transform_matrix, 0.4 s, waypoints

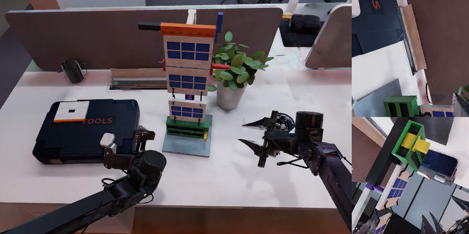R 406 -176 218, 49 76 -43, -84 29 -45, 38. L 375 152 206, 90 29 -32, 38 -21 90, 87. Camera 4 -4 815, 61 6 -79, 5 -100 -3
right matrix: 0.217 -0.843 0.492 0.406 -0.583 0.293 0.758 -0.176 -0.783 -0.451 -0.428 0.218; gripper: 0.038
left matrix: -0.192 0.384 0.903 0.375 0.934 -0.211 0.288 0.152 0.301 0.899 -0.319 0.206; gripper: 0.087

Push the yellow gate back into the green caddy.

right matrix: 0.222 -0.841 0.494 0.406 -0.582 0.292 0.759 -0.176 -0.782 -0.456 -0.425 0.218
left matrix: -0.278 0.438 0.855 0.361 0.865 -0.272 0.421 0.177 0.417 0.857 -0.303 0.216; gripper: 0.088
